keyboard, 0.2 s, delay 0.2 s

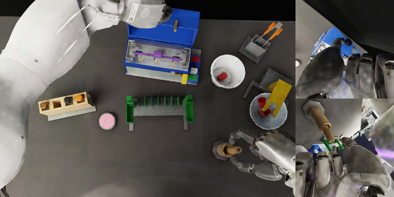R 218 734 -14, -67 74 0, -1 -1 -100, 31, tips -54 -66 200, -50 -105 199, -29 -70 100, -9 -76 95, 9 -85 85. L 7 641 343, 18 73 65, 98 -12 -13, 42, tips -50 71 196, -47 122 196, -23 78 97, -4 79 90, 17 85 83. Camera 866, -1 99 16, 100 1 0

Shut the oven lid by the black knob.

R> z2 L> f6 w2 x5
